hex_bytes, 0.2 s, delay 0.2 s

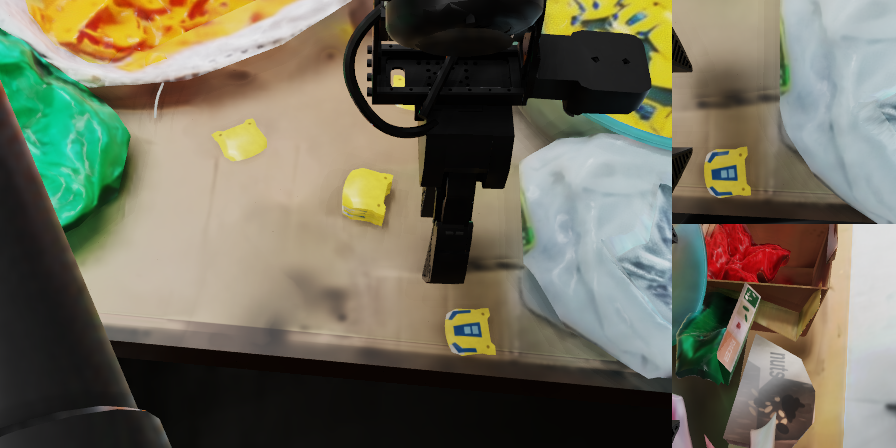R 518 415 516, -30 24 93, 95 -1 31, 108. L 123 650 411, 5 100 1, -2 1 -100, 52. Camera 702, 5 84 54, 100 -6 0

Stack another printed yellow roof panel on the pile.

80080080080080080000083D87585E7F880E7CC839
